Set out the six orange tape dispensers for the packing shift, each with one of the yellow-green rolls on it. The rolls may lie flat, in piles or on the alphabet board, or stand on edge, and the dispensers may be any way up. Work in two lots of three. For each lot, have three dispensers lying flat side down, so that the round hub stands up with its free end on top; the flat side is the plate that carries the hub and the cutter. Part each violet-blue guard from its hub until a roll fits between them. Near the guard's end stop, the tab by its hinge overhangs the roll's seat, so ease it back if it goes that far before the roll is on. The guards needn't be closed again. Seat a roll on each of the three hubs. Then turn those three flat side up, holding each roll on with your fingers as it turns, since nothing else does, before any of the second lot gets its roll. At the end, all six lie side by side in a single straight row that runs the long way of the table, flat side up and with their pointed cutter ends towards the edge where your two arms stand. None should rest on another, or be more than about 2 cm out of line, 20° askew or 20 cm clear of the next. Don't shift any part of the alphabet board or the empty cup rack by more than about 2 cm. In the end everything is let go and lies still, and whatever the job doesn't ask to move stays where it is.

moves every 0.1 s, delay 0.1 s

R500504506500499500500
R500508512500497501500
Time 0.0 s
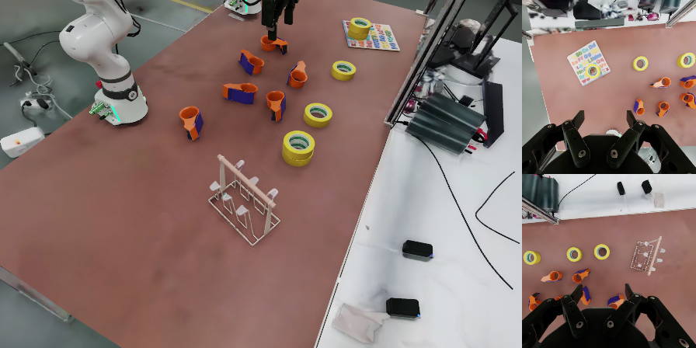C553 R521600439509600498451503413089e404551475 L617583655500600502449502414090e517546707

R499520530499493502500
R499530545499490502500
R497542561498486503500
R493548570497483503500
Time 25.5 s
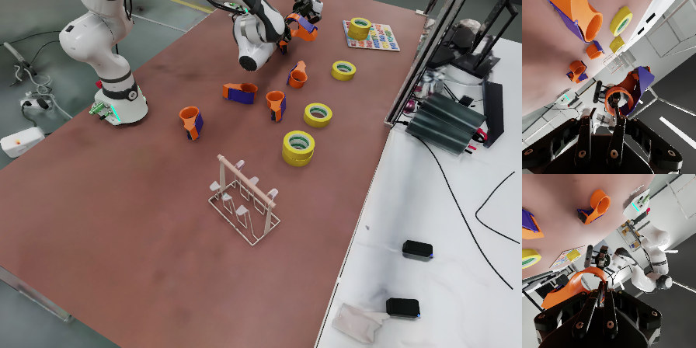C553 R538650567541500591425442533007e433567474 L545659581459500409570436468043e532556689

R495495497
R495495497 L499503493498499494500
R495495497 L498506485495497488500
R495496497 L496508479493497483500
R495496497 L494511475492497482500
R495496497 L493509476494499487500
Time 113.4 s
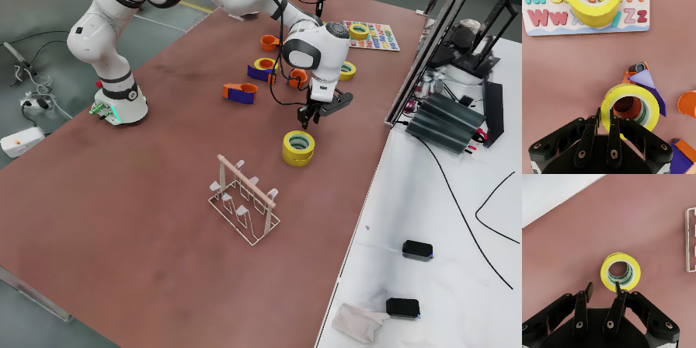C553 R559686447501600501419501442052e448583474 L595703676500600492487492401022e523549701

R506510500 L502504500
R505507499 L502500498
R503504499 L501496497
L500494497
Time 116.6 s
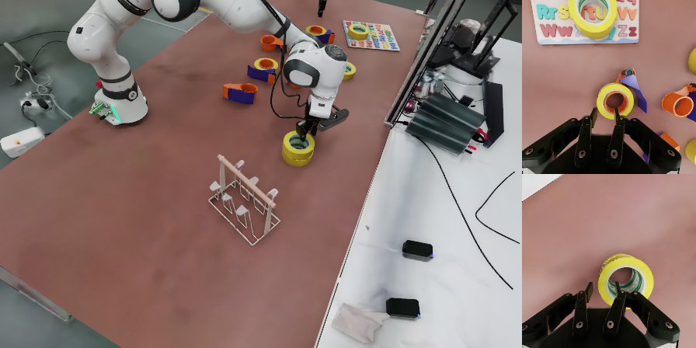C553 R559702447498600501419499442052e453592474 L596691671499599487491487401041e516546709

R505503498500500498460 L463479424475487517500
R505503498500500498460 L463481419474488519500
R505503498500500498460 L465481417474488520500
R505503498500500498467 L467480417474488521500
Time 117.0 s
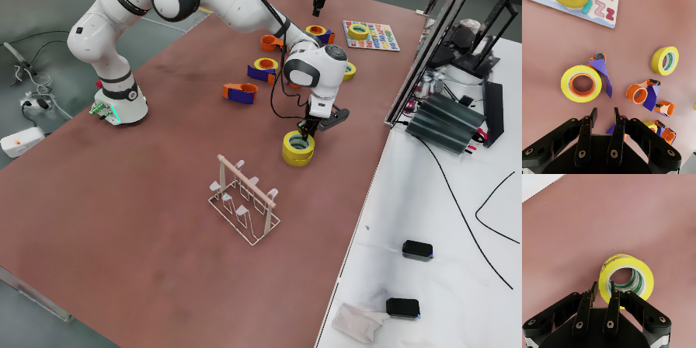C553 R560701447498600501419499442027e453592474 L585683650486592462512464408041e512545710

R504503499500500498478 L469481418475489521507
R504503499501500498478 L471484418476489522507
R503496499501500498478 L473486417476490523508
R503489499 L474488416477491524500
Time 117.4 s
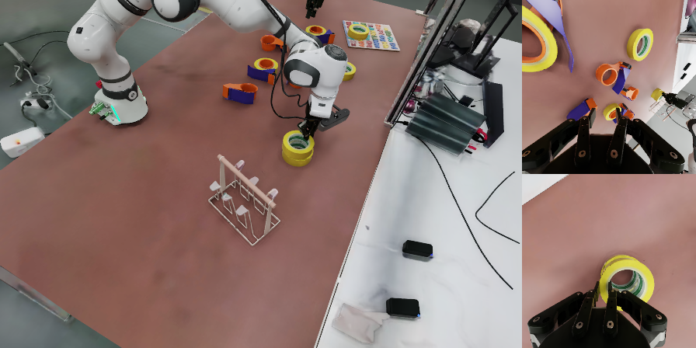C553 R560701446499600500419499442021e453592474 L573674625474573437535447423048e513545707

R502471502501501498490 L475489416477492524500
R502454504502502498490 L476490416477492524500
R499447518508507497490 L476490416478493525505
R495446530515513496490 L476490416478493526505
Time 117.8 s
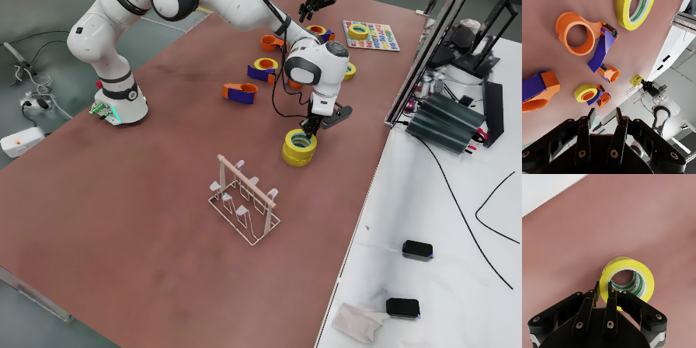C553 R562697446502600501419502442021e452591473 L563667601464548420557443440049e518548698

R492453547524521494490 L477490416478494526507
R487461560531526494490 L478491417479495527500
R483467569536529496490 L482494425482496524500
R481468573538531498490 L486496432485497521500
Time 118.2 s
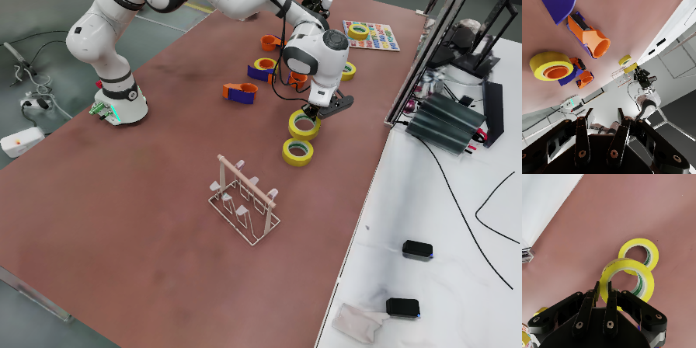C553 R566684460512596525410521461021e448584472 L553660577458518411573449455057e524554687

R480468575539530501490 L490500442490497515500
R480467576540529503490 L492502448494497511500
R480466576541527506490 L496504460496497507500
R480466575543525509490 L498504469498496505500
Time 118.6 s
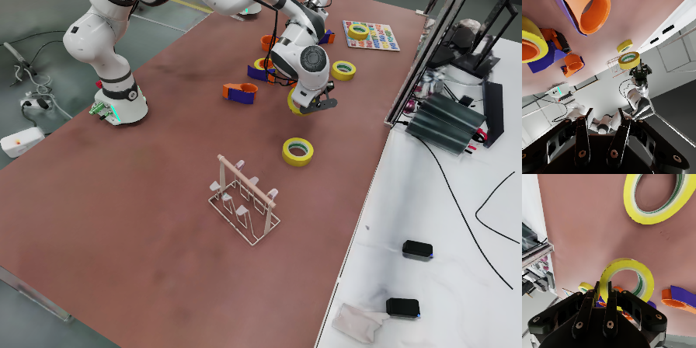C553 R566677482526577558405532501021e442578469 L546658561456503410580456459057e528561677

R480467574544522511490 L503506481499496503500
R479467574545519513490 L507508488500496503500
R479466574546514515490 L508509492500495502500
R480465574547511516490 L509509493500495502500
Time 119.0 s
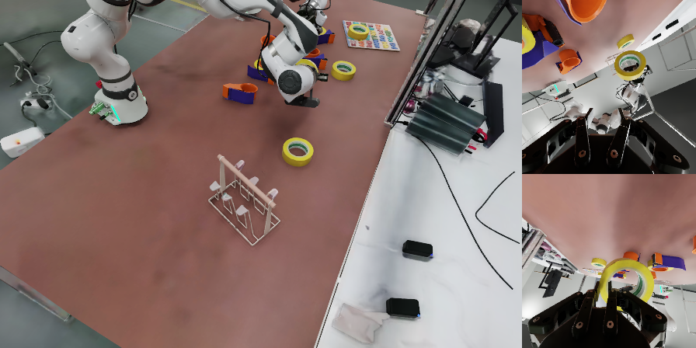C553 R565669504538546580408517535021e440576466 L544657556455501411580457459057e529562675

R483467569544507516490 L508510493500495502500
R486472564542504516490 L508510493500495502500
R488479549532501513490 L508510493500495502500
R490484536525500510490 L508510493500495502500
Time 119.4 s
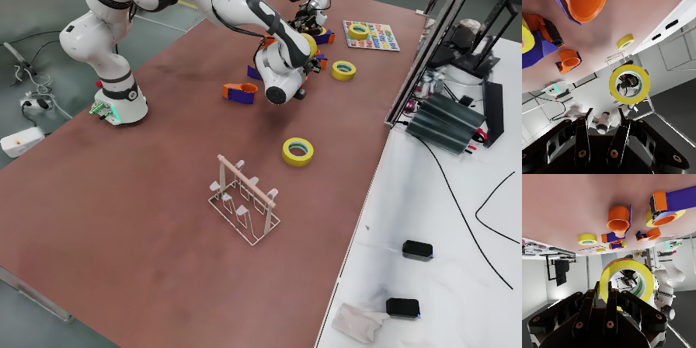C553 R563661524543513590411488544021e441577465 L545657556455501411580457459057e529562675

R491488520515499508490 L508510493500495502500
R491488511510499506490 L506510494500497501500
R492488507506499505490 L504507496
R492488506505498504490 L503503498
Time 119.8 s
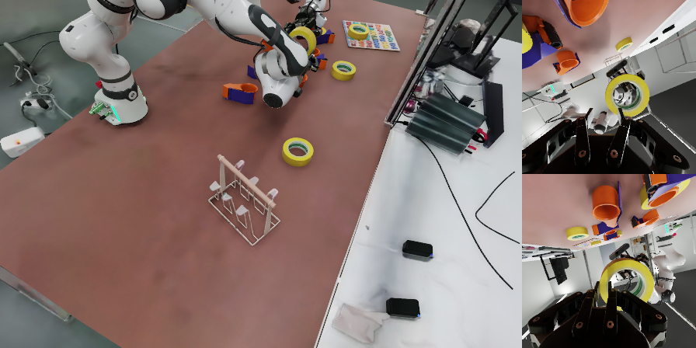C553 R562660529543502590412478543021e443580464 L546659555458500409582459461057e529563674

R491489508504498504490 L503500499
R491490509504498503490 L503499500
R491490509504498503490 L502499500
R491490509504498503490 L502499500
R491490509504498503490 L502499500
R491491509504498503490 L502499500
R491491509503498504490 L502499500
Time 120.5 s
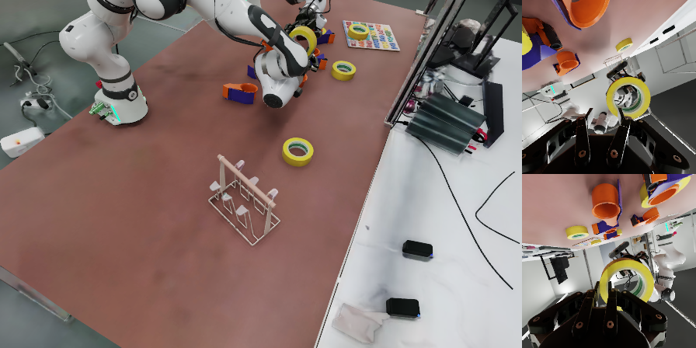C553 R562659529543501590412478542021e443580463 L546659554458500409582459461057e530564673

R491493507503498503490 L502499501
R491495506502499503490
R492495505502499503490
R492495505502499503490
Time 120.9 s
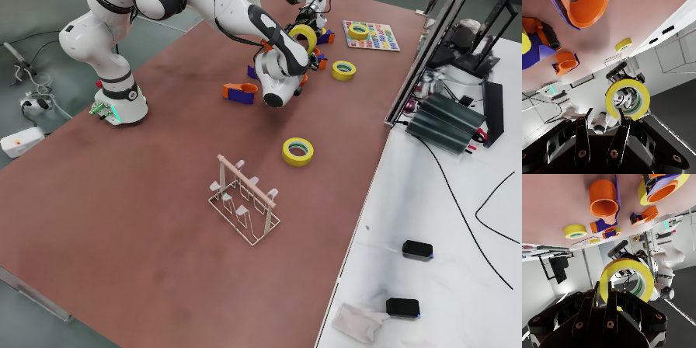C553 R562658529543500590412477542021e443580463 L547659554458500409583459462057e530564674

R492495505502499503490
R492495505502499503490
R491495505502499503490
R492496504
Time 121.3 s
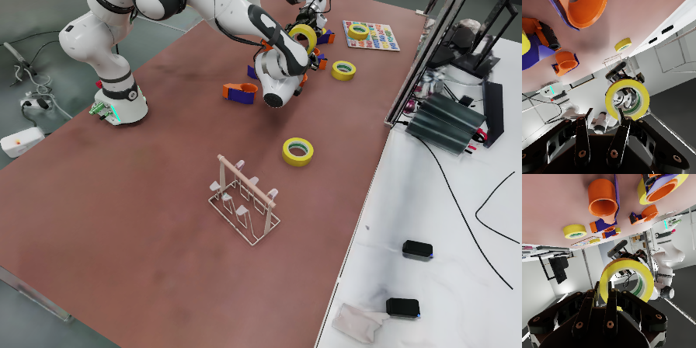C553 R562658530543500590412476541021e443580463 L547659554458500409582458462057e530564674

R493497503
R494497502
R494497501
R494497501
R495497501
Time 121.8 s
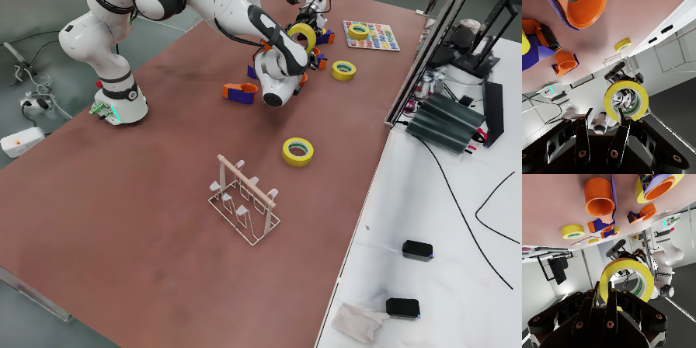C553 R561658530542500591412474541021e443580463 L547659554458500409582458462057e530564674

R495496501
R496496501
R496496501
R496496500
R496497500
R496497500
R496497500
R496497501 L498500493
R495497501 L497501487
R496497501 L496503480
R497498500 L496504476
R498498500 L497504475
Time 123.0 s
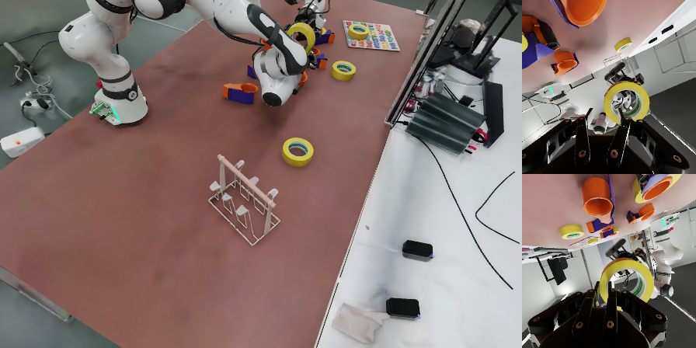C553 R561657531542500591412474540021e442580463 L545659553459500409583458463057e530564673

L497505477
L497505478
L496505479
L496505480
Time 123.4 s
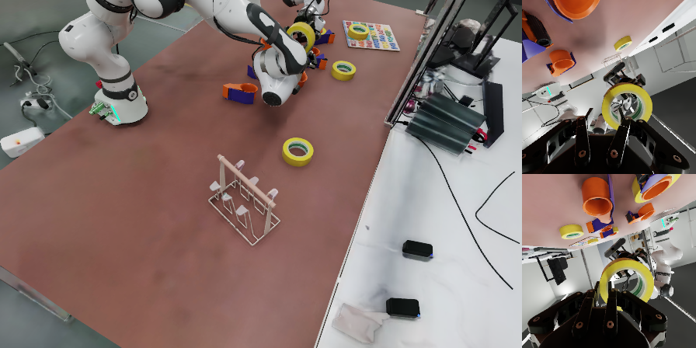C553 R560657531542500591412474540021e442579463 L544659548459500409583458463057e530565672

L495504480
L497504483
L498504487
L500504490501501500460
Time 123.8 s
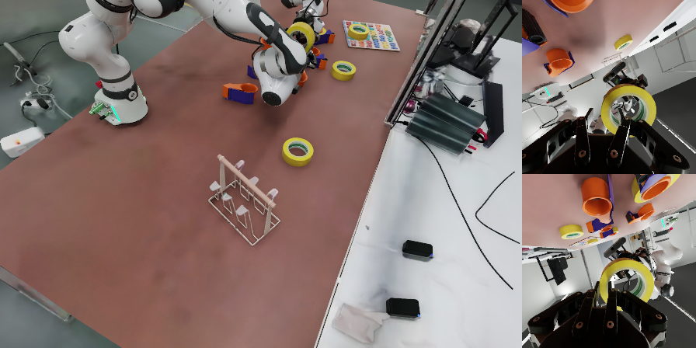C553 R560657531542500591412474540021e442579463 L543659545459500409582457463057e530566670

L501504492501501500460
L501503492501501500460
L501503492501501501462
L500503492501501501478
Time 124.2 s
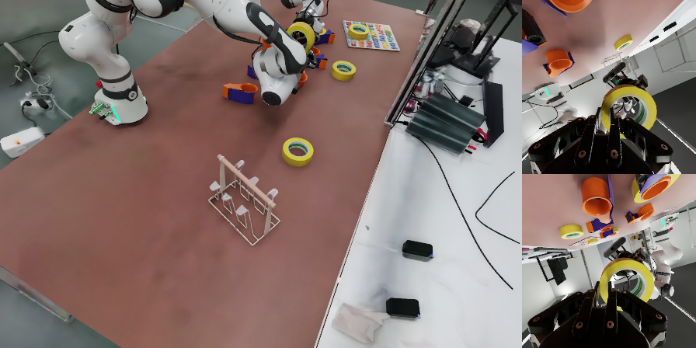C553 R560657531542500591412474540021e442579463 L543659544459500409582457463022e530566670

L500504493501501501479
L500504493501501501479
L500504493
L500504493
L500504493
L500504493
L500503494
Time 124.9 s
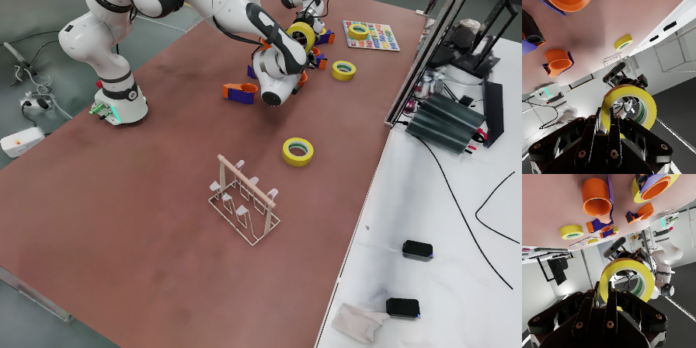C553 R560657530542500591413473541021e442579463 L543659544459500409582457463022e530567670

R500500503 L500503495
R500500505 L500502497
R500499506 L500502498
R500499506 L500502498
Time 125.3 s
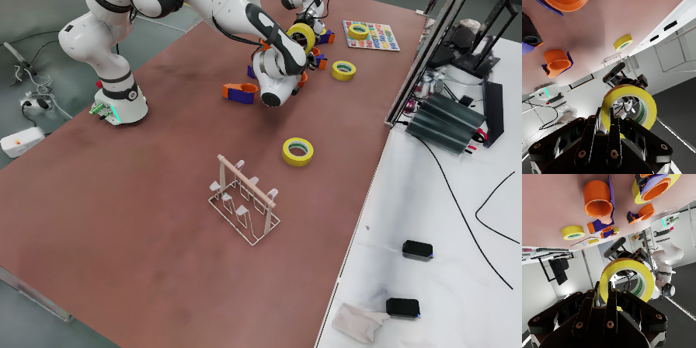C553 R560657529543500590413473541021e442579463 L543660543458500409582457462022e530567669

R500499506 L500502498
R500499506 L500502498
R500499506 L500502498
R500499506500499499531 L500501498
R500499506500499499531 L500501498
R500499506500499499531 L500501498
R500500504499499499520
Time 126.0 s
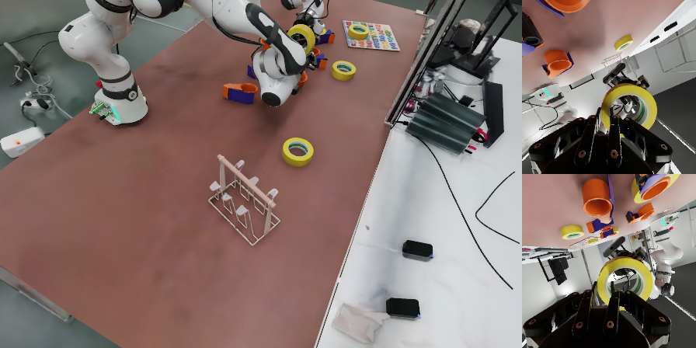C553 R560657530542499591412473540038e442579463 L543661543458501409582458462021e530568669

R502504498499500500507 L501496500
R502505494 L501493501
R503506492 L501493502
R503506493 L500494502
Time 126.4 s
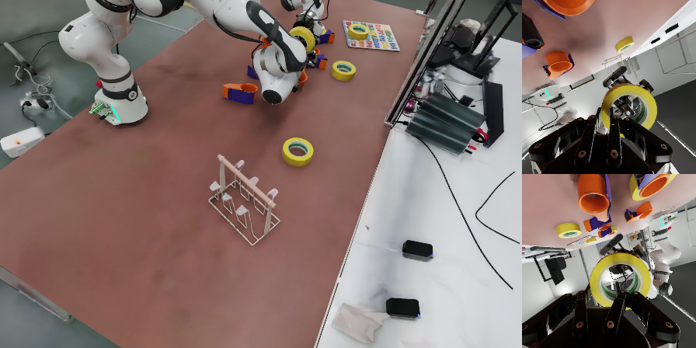C553 R560656532541499591412474539052e442579463 L543662542458501409582458462021e530569668

R503506493 L500494503
R503506493 L500494503
R503506493 L500494503
R503506493 L500494503
R500506487 L500494502
R496506482 L500494502
R489504469 L502494509
R480502459 L504494516
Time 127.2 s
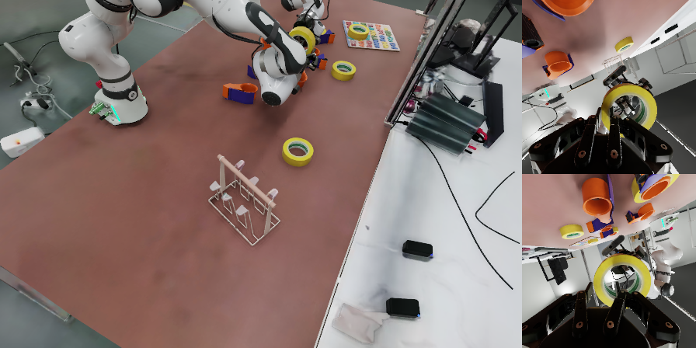C553 R560657529542500591413474541052e441578463 L543662542458501409583458462021e530569668

R477502460 L506495521499500499490
R475502467 L506494526
R478502482498497500500 L509498535502502492490
R482502496498496500500 L511501542505503484490
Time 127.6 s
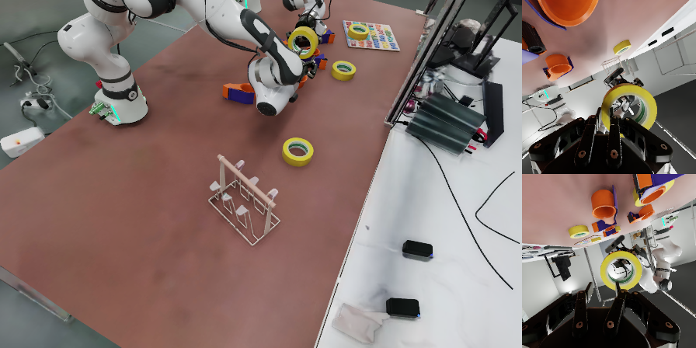C553 R558657516545498589414473542052e439578459 L547663544460502408583458463021e530568669

R484502504497496500500 L521507558510506471490
R486503506497496500500 L529511570514507462490
R487503505497496500500 L535514581517511455490
R487503505497496500500 L537515586518514453490
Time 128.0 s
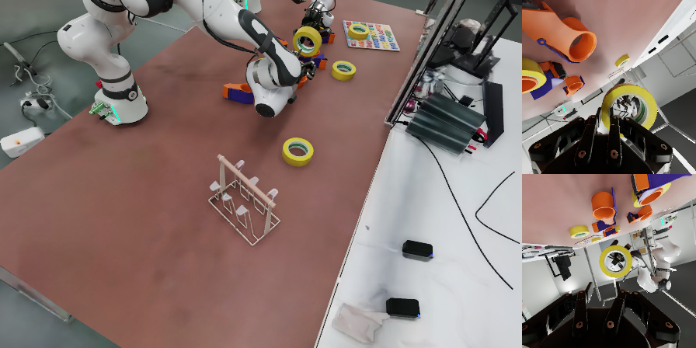C553 R557656515545498590414473542052e439577458 L556669558458524412568444452021e529563674

R488504504497496500500 L536517588518518453490
R488504504497496500500 L535519587519522454490
R488504504498497500500 L534522586520526457490
R488504504498497500500 L534523584521529459490
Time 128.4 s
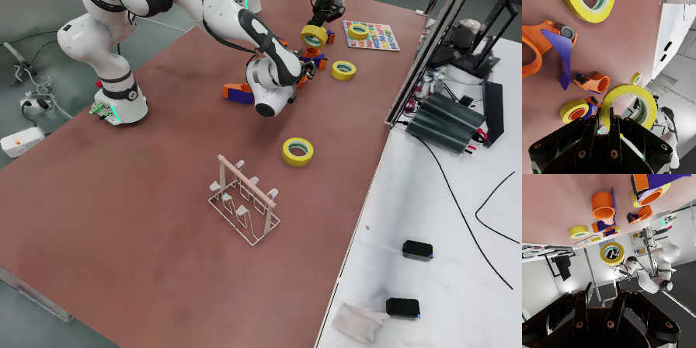C553 R557656515544498590413473542052e439577458 L571675582465561429528434430021e524555683

R488504504498497500500 L535524582522532462490
R488503504498497500500 L535524581523534464490
R489503504498497500500 L530522573521532470490
R490502503498497500500 L525520564519530476490
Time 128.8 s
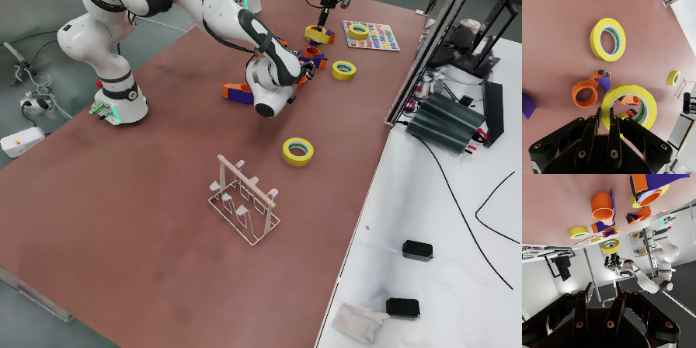C553 R556657516544498590413473542052e438577458 L585684606477587457481453414021e523553687

R491502503498497500500 L514524546513523484490
R492502503498497500500 L507529532509518490490
R492502502498497500500 L501530520505512494490
R492502502498497500500 L499530514504509496490
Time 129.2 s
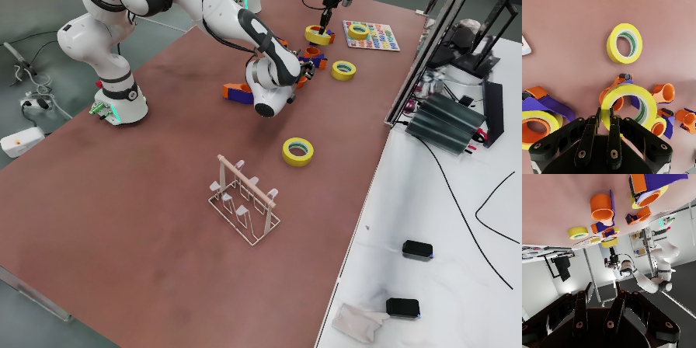C553 R556657516544499590413473542052e438577458 L591690618485595473459469414021e523553687

R492501502498497500500 L498522510503507497490
R492501502 L497513506501506498490
R493501502 L497505504500506499490
R493502502 L497501503499505499490
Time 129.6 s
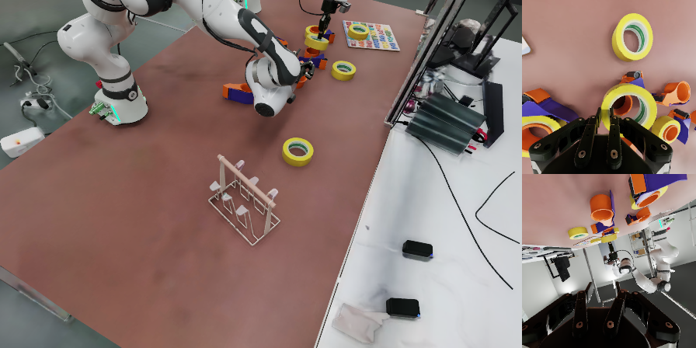C553 R556657516543499590413473542052e438577458 L591696620487596476456473414021e525555684

R493502502 L497500503499505499490
R493502502 L497500503499505499490
R493502502 L497500503499505499490
R493502502 L497500503499505500490
R494501501 L497500503499505500490
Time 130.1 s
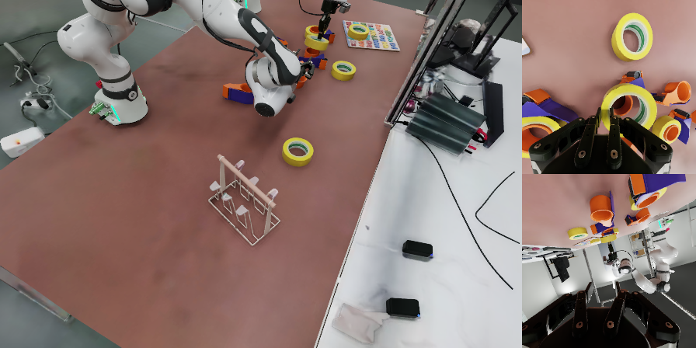C553 R555657516543499590413474541052e438577458 L591696620487596476456473414021e525555684

R496500500 L497500503499505500490
R497500500 L497500503499504500490
R498500499 L497500503500504500490
L497500503500504500490
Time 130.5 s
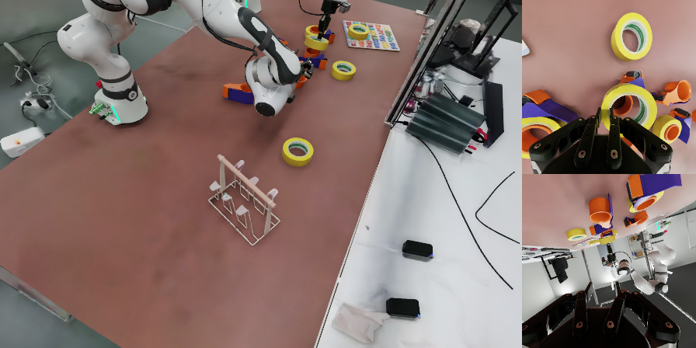C553 R554657517541500591412474540052e438576459 L591696620487596476455473415021e525555684

L497500503500503500490
L497500503500503500490
L497500503500503500490
L497500503500503500490
L497500503500503500490
L497500503
L497500504
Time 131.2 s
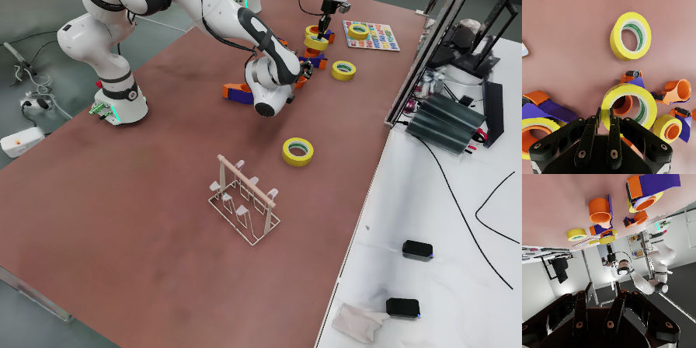C553 R554657516541500591412474540052e438576458 L591696620487596476454473416021e525555684

L498500504
L498499504
L499499504
L499499504
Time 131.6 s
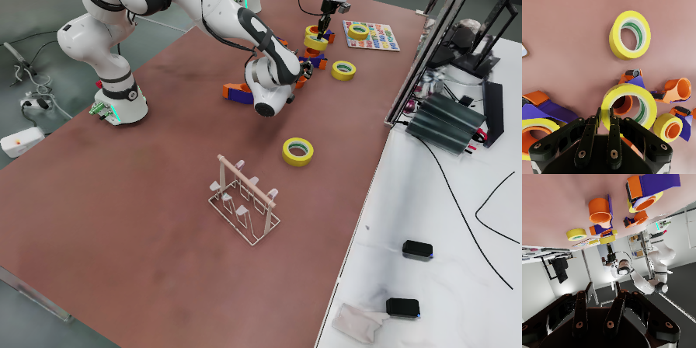C553 R554657516541500591412474540052e438576458 L591697620486596476453472416021e525555684

L499499504
L498503504500501499490
L498507504
L499511504499501498490
L500514503498500498490
L501516502497499497490
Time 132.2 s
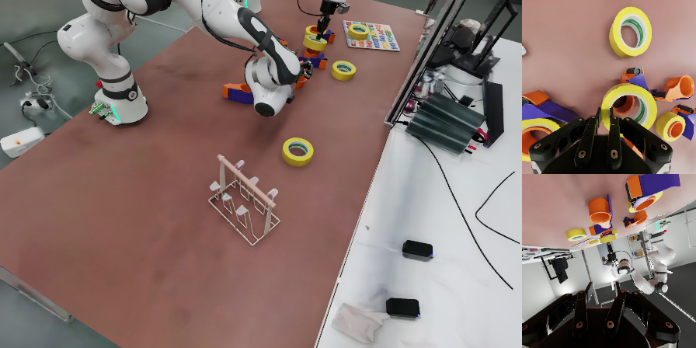C553 R554657516541500591412474540052e438576458 L590698621487596476451473417021e525556684

L502517500497499498490
L502515499498498498490
L502512499498498499490
L501508496498498499490
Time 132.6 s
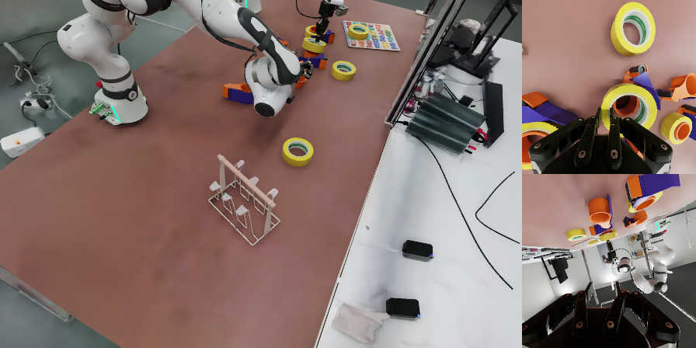C553 R554657516541500591412474540052e438576458 L590702622488596475450473418021e526556683

L500505494
L499503492
L499503491
L498503491
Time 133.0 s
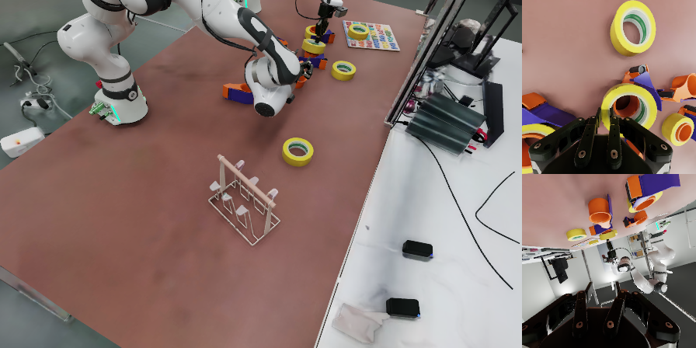C553 R554657516541500591412474540052e438576458 L590703621489596475449473418021e527557682

L498503490
L498503490499497500490
L498503489499497500490
L499504489500497499490
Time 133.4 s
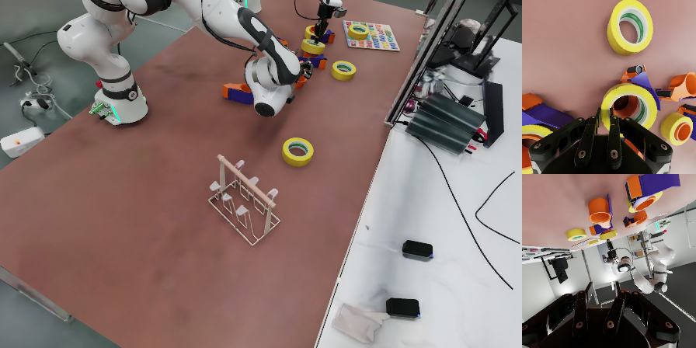C553 R554657516541500591412474540052e438576458 L589703620489596475449473419021e527557682

L499505489502496498490
L499506489504496497490
L499507490506496496490
L500507492507497496490
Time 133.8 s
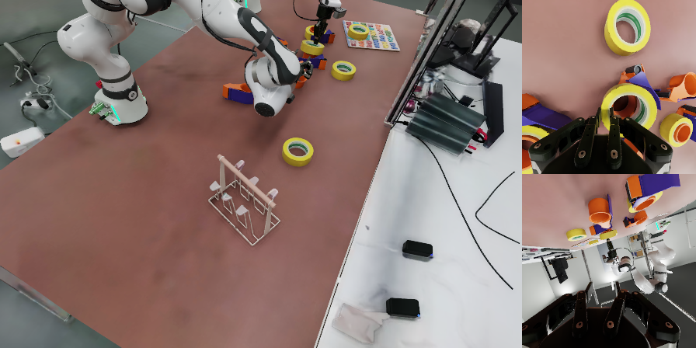C553 R554657516541500591412474540052e438576458 L587703618490596476448474418021e526557681

L502507494507497496490
L504505496507497496490
L505504497507497496490
L506503497507496495490
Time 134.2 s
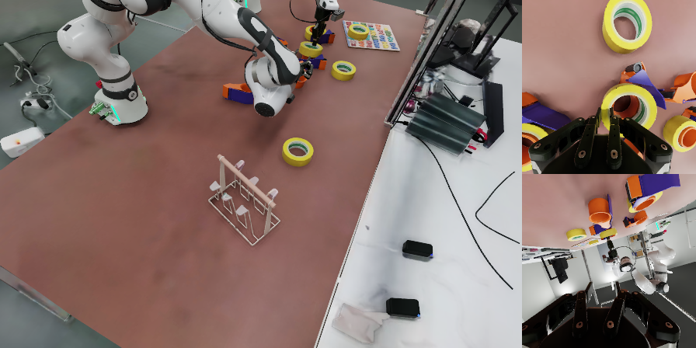C553 R554657516541500591412474540052e438576458 L586704617493598481447480417021e524558679

L506502497507496495490
L506502496507497495490
L506501496507497495490
L506502496505497496490
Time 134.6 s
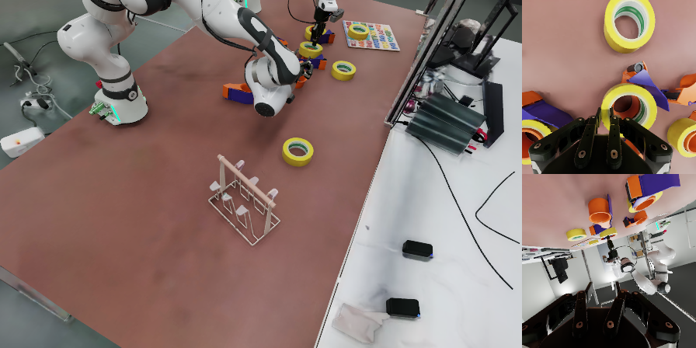C553 R554657516541500591412474540052e438576458 L586704617496599487447487416021e522558678

L506502497504497497490
L506503498503497498490
L507503498502497498490
L507502498502497499490
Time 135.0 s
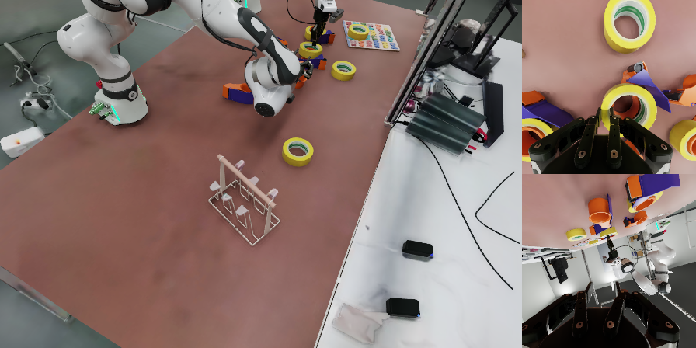C553 R554657516541500591412474540052e438576458 L586704616498599489447490416021e521558677

L506502498502497499490
L506502497502497499490
L506502497502497499490
L505502498502497499490
L505502498502497499490
L505502498502497499490
L505502498502497499490
L505502498502497499490
L504502498502497499490
L503502498
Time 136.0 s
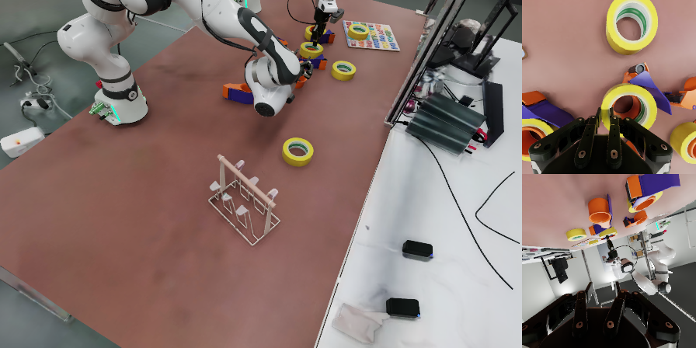C553 R554657516541500591412474540052e438576458 L587704616499599490448491415021e521558676

L501501499
hold
hold
hold
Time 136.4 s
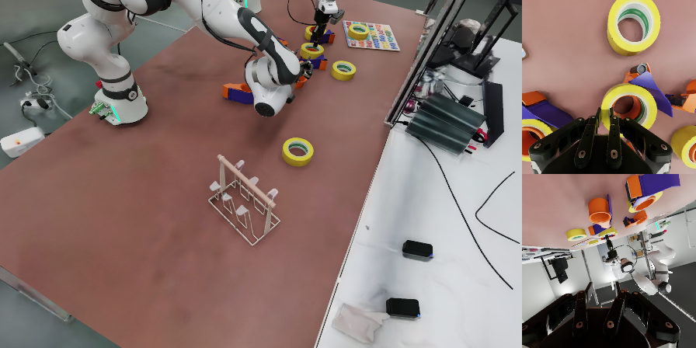C553 R554657516541500591412474540052e438576458 L587704616499600491449492414021e521559675

hold
L500499500500500500520
L499499500500500500520
L499499500500500500520
L499500501500500500511
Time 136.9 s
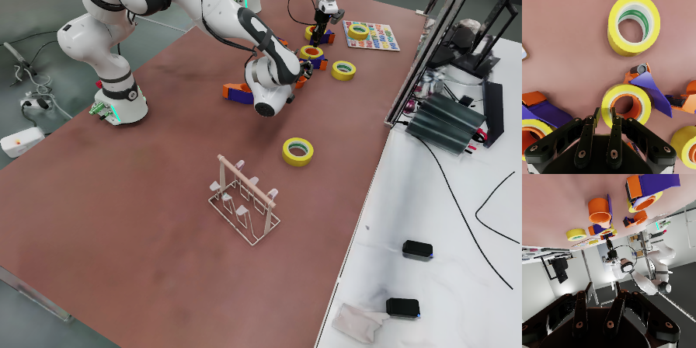C553 R554657516541500591412474540052e438576458 L588704616499600491449492414036e521559675

L498494502
L497487503
L497472502
L495457502
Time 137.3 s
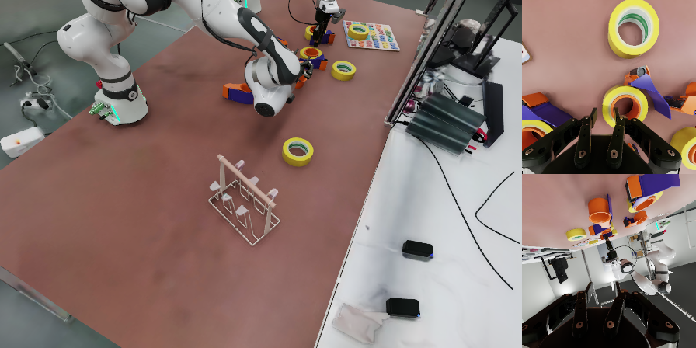C553 R554657516541500591412474540052e438576458 L589703615500600491449493414041e521558676

L492457501503499501512
L489462501506498501512
L488483501507497501520
L489502500507498500509
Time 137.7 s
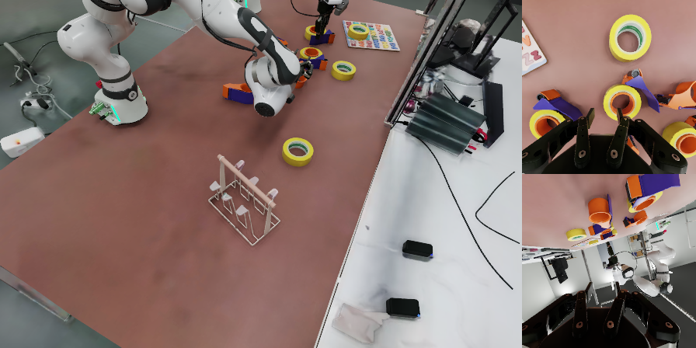C553 R554657516541500591412474540052e438576458 L589691615501600496451497413053e518555681

L492516501505499500508
L496522502503500500500
L499519502
L501513500
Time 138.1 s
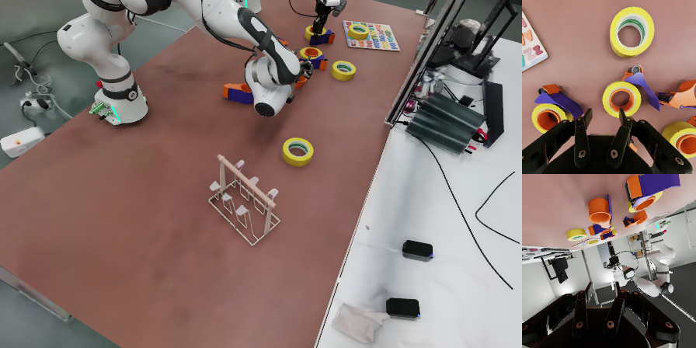C553 R554657516541500591412474540052e438576458 L586693615500600501452501412062e517555680

L501508498
L501505497
L500504497
L499503498
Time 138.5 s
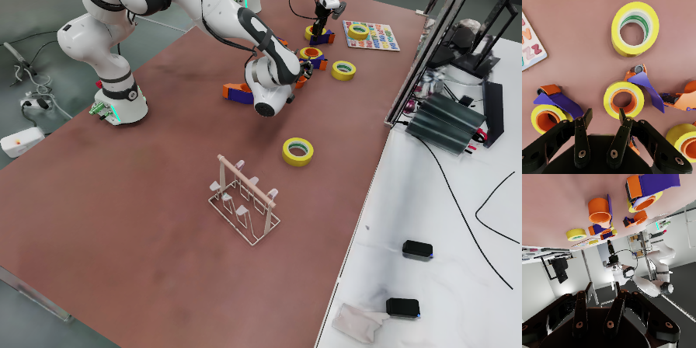C553 R554657516541500591412474540052e438576458 L587695616501600502452502412062e517556678

L499503498
L499504498
L499504498
L499504498
L499504498
L499504498
L499503498
L498503499
L498502499
hold
